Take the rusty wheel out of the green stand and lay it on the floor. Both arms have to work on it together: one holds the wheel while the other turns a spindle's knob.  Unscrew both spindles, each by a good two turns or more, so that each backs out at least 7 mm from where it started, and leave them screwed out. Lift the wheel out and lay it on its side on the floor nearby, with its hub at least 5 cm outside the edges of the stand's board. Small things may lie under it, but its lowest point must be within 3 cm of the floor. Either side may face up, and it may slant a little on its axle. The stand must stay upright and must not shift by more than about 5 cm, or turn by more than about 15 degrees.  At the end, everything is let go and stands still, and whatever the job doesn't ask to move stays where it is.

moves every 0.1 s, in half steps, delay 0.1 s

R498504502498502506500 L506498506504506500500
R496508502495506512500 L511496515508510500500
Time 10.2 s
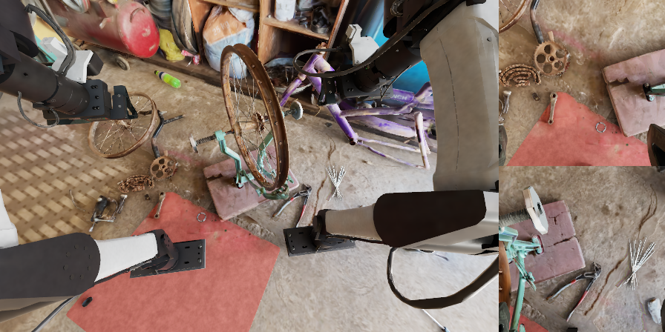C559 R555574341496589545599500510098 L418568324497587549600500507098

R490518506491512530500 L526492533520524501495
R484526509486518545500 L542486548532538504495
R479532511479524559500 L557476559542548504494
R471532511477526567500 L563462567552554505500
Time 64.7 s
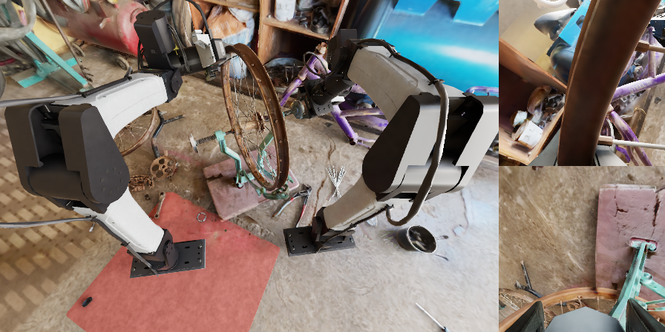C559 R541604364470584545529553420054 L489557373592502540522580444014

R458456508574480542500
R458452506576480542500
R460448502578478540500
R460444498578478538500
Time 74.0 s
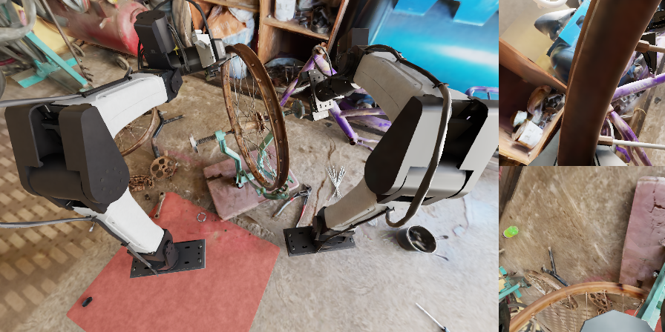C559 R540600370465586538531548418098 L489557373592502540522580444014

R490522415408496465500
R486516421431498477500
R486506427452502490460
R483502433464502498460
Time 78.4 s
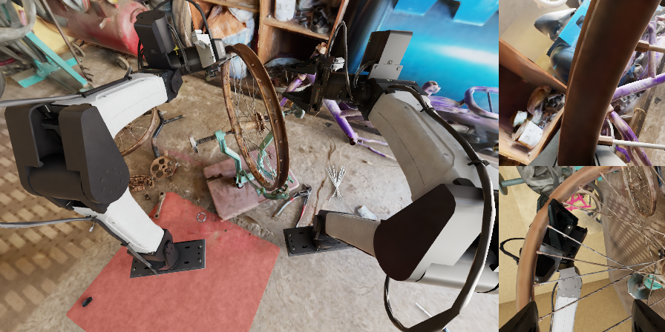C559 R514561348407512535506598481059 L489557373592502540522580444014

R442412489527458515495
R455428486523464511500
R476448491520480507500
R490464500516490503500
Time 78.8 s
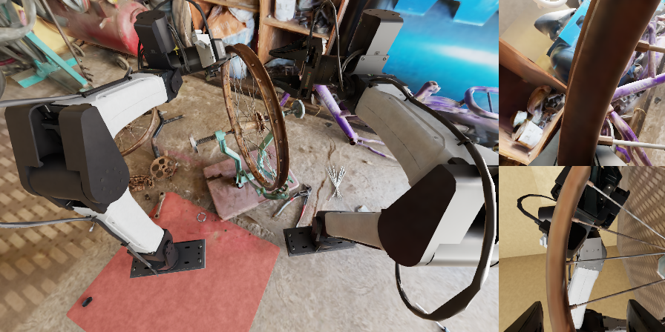C559 R505552345401503515501599490055 L489557373592502540522580444014

R498474506512498501500
R500482510508500500500
R499486512506500500500
R499488512506502500500
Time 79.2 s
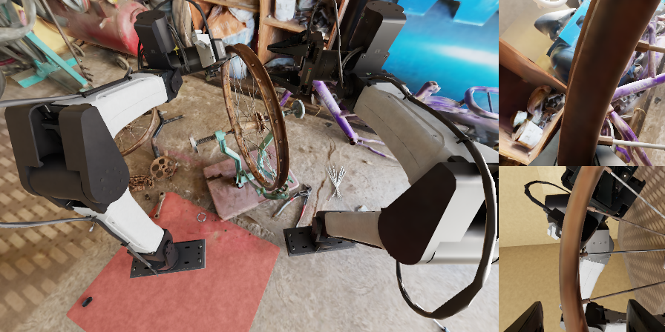C559 R505550344401502513501600493055 L489557373592502540522580444014

R502490510
R502494506
R500496504
R500500504
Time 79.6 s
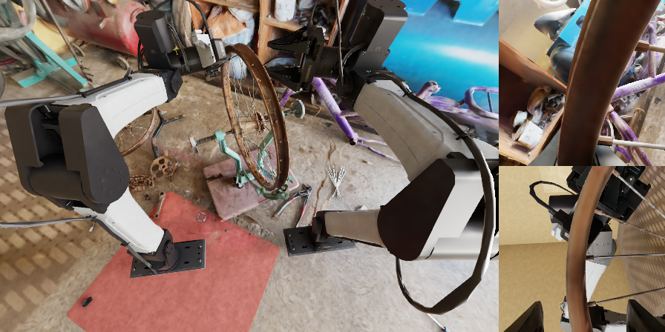C559 R505548345401502513501600495055 L489557373592502540522580444014

hold
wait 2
R480496499500494500500
R458492494500486500500
R462492494500486500500
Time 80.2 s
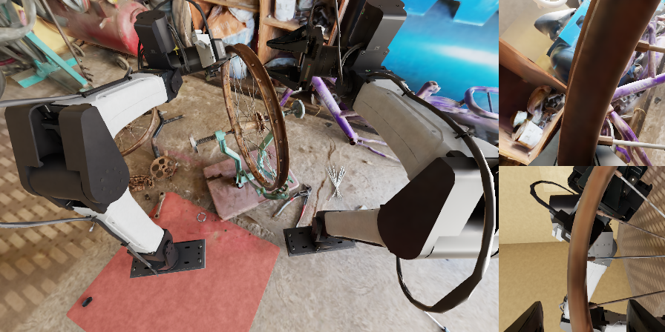C559 R502548344401502510501600495055 L489557373592502540522580444014

R464494496498486500500
R470498499498488500500
R466500498498486500500
R470502495498488500500
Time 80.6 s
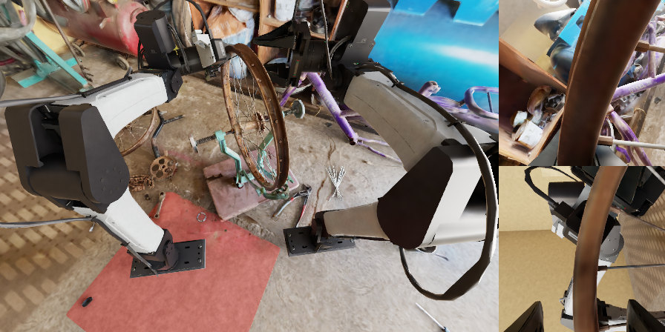C559 R495547344400502502501600496055 L489557373592502540522580444014

R476500495498490500494
R482498495500492500494
R482498495500490500500
R482500495500490500500
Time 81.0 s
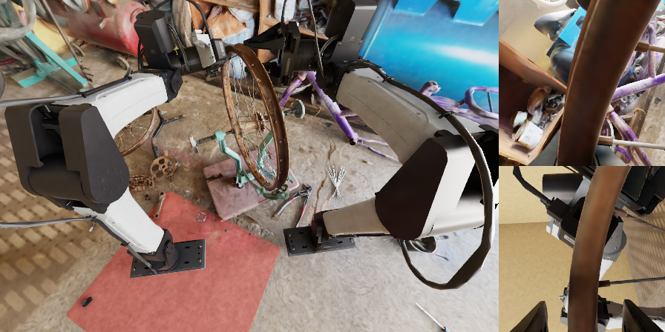C559 R492547343400501498502600495049 L489557373592502540522580445014

R482502493500490500500
R484500491500490500500
R488500491500492500489
R492500492498494500489 L496502502
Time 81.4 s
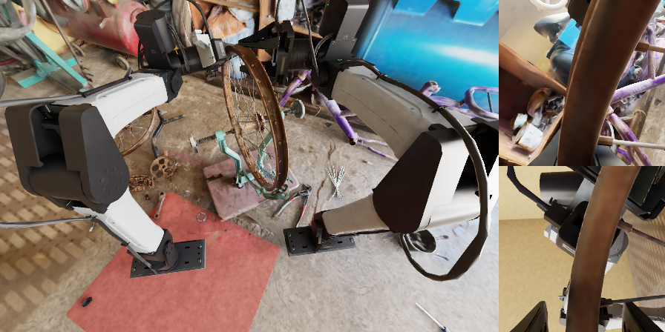C559 R489547344400501496502600496044 L489557373592502539522581445014

R496500492498494500460 L496502502
R498500492500496500462 L496502504
R498500494500496500481 L496502502
R500500500500500500486
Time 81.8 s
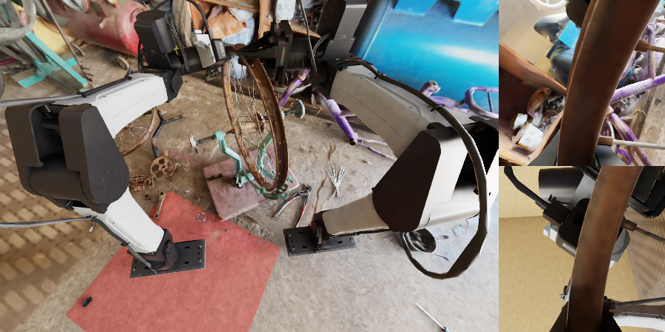C559 R489547343400501495502600495015 L489557373592502539521581445014

R500500500500500500486
R500500500500500500486
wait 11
L498500502500498500528
L498500502500498500528
L498500504502498500523
L493482514518490503500
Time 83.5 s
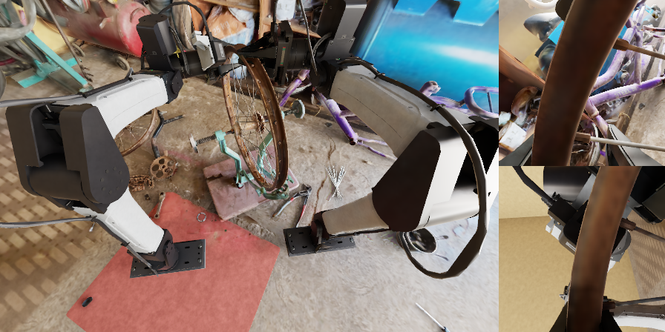C559 R489547343400501495502600494015 L490560371593505535520575437041

L493480514520490503500
L493482514520492503500
L480484509520492503500
L468486504520492503500
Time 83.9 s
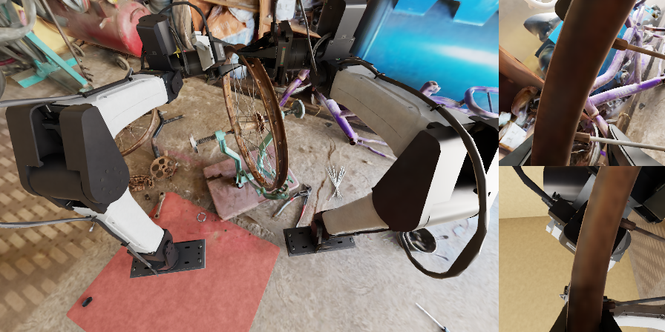C559 R489547343400501495502600494015 L490560371593504535520576438041

L434498489520492505510
L403508475520490507510
L384520462523490511512
L384528454525490513507
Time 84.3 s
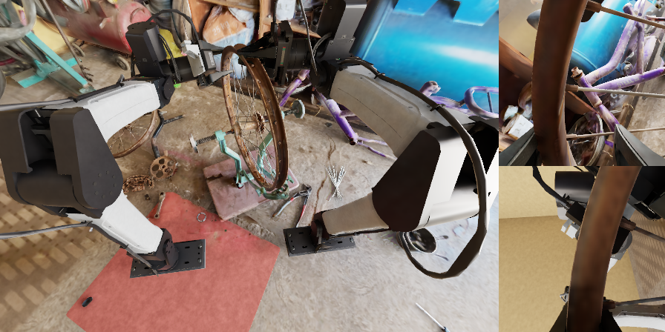C559 R489547343400501495502600494015 L478563369591505541521579442053

L398546449527490515509
L404560449527490517506
L412570450527488517508
L414570450529486519506
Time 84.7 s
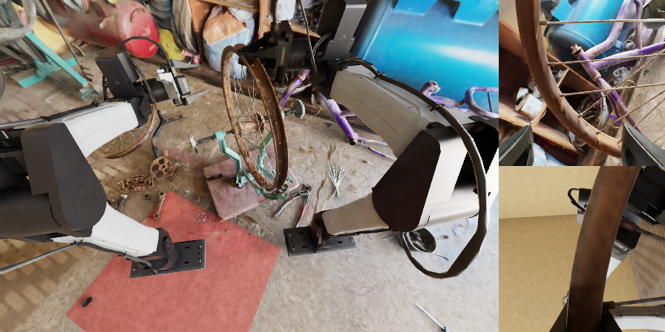C559 R489547343400501495502600494015 L461574361588508548520583449064

L421570442531484520509
L427568436533484522506
L440566423533486522509
L448562415533488522506
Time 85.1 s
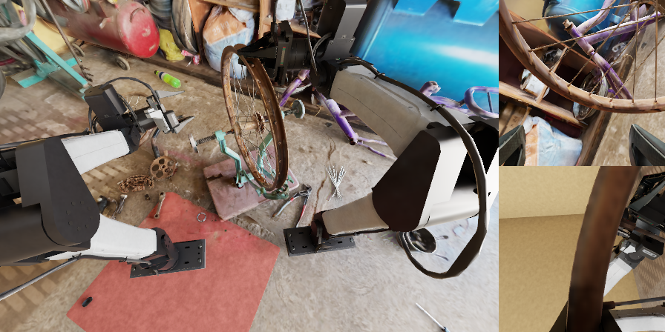C559 R489547343400501495502600494015 L449589350581511557519588457075

L471548400535492522510
L487534389535496520507
L512514384535504516509
L526502387533508514505
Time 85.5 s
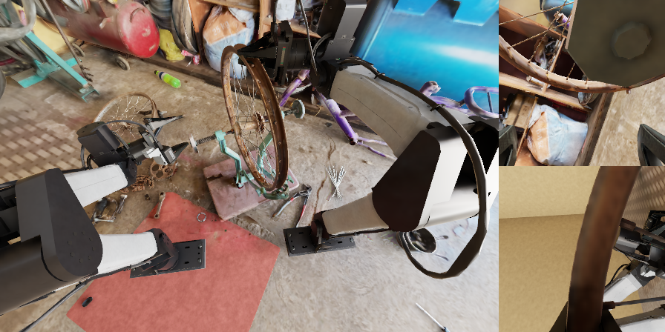C559 R489547343400501495502600494015 L446597332578509562514594469087

L528496413528510509505
L523496437520510507500
L510498468512506505500
L501498486
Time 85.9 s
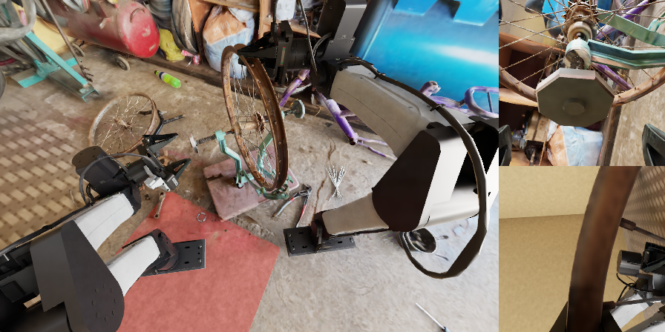C559 R489547343400501495502600494015 L451597320580505559509597479091

L498502496
L496504500
L496504500
L496504500
